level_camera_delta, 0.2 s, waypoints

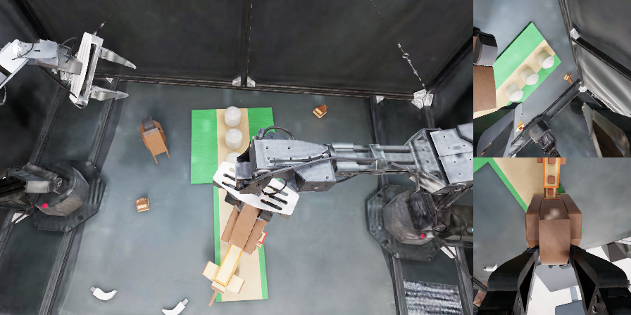R 36 626 185, 0 100 -4, 89 -1 -45, 34. L -254 605 499, 69 67 26, 33 -62 71, 62. Camera 867, 1 90 44, 100 -1 0

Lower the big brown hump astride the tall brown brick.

R500521501500500500466 L500500500500500500501
